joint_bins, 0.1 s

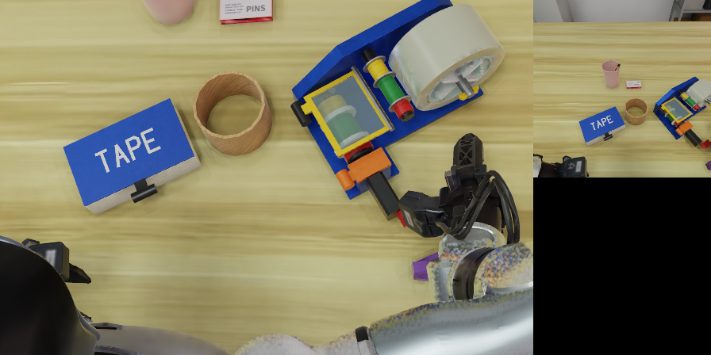R joints -72 -82 132 -20 13 35 -34, 273 -294 79, 81 -9 -58, -58 -29 -76, 48. L joints -47 97 -88 -43 -48 17 -25, 114 119 85, -5 -57 -82, 96 20 -20, 40. Camera 1 -204 877, 30 15 -94, 6 -99 -14

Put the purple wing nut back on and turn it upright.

125 129 125 117 130 143 145 148 128 128 128 128 128 128 128 121
